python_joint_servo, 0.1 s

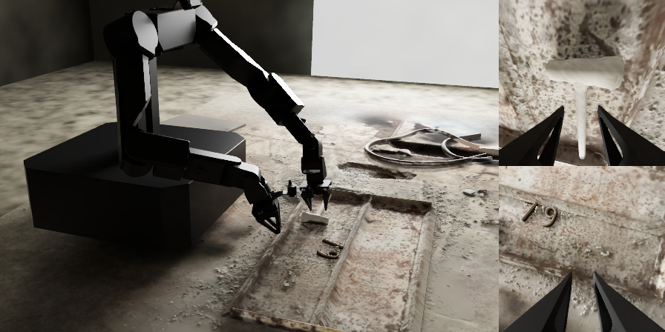R joints -24 34 48 -78 -46 -14 48, 467 -239 147, 43 12 -89, 27 -96 0, 32. L joints 48 -11 -83 29 10 -39 -24, 492 166 44, 16 -1 -99, -99 -3 -16, 51. Camera 911 -1661 879, -33 88 -34, 94 35 0
right.servo_j([-0.417, 0.593, 0.834, -1.362, -0.798, -0.252, 0.831])
right.gripper.move(0.032)
left.servo_j([0.833, -0.186, -1.446, 0.498, 0.169, -0.684, -0.414])
left.gripper.move(0.051)

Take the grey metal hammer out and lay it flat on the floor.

right.gripper.move(0.033)
left.servo_j([0.840, -0.149, -1.462, 0.415, 0.151, -0.680, -0.372])
left.gripper.move(0.052)
